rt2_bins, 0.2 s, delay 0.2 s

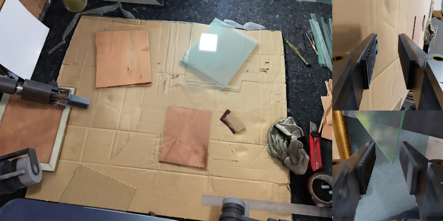R 108 103 17, -5 89 -46, 2 -46 -89, 28. L 485 292 45, 10 -89 -45, 5 -44 89, 23. Camera 49 -49 975, 43 6 -90, 14 -99 0

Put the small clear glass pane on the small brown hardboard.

0 128 130 129 128 128 128 165 128 128 128 128 128 128 174
